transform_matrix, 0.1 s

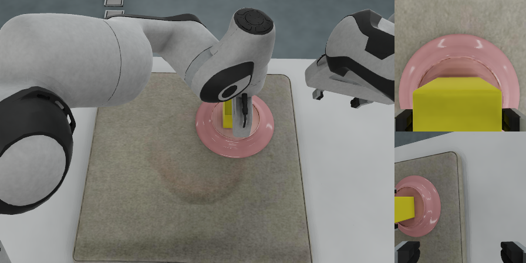R 504 -269 212, 0 26 -97, 1 -97 -26, 77. L 521 -67 121, 0 0 -100, 100 6 0, 78. Camera 57 -7 868, 47 4 -88, 8 -100 0
right matrix: 1.000 0.007 -0.001 0.504 0.007 -0.966 0.257 -0.269 0.001 -0.257 -0.966 0.212; gripper: 0.077
left matrix: -0.058 0.998 -0.002 0.521 0.998 0.058 0.000 -0.067 0.000 -0.002 -1.000 0.121; gripper: 0.078

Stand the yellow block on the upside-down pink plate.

right matrix: 1.000 0.007 -0.002 0.504 0.007 -0.966 0.258 -0.269 0.000 -0.258 -0.966 0.212; gripper: 0.078
left matrix: -0.059 0.998 -0.001 0.521 0.998 0.059 0.000 -0.067 0.000 -0.001 -1.000 0.137
